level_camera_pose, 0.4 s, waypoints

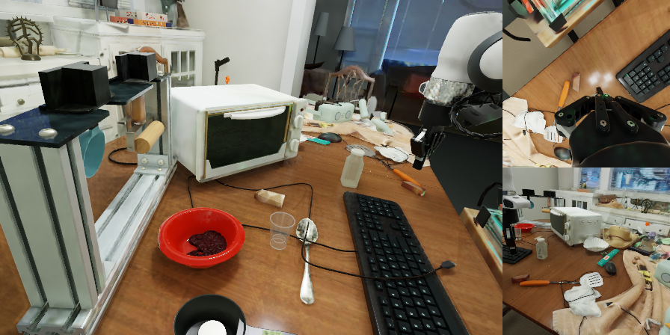R 463 274 652, 2 100 0, -83 2 -56, 0. Camera 374, 5 45 89, 99 -10 0
R616568413502600500417502444000

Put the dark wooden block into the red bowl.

R628574418499600501415500447042
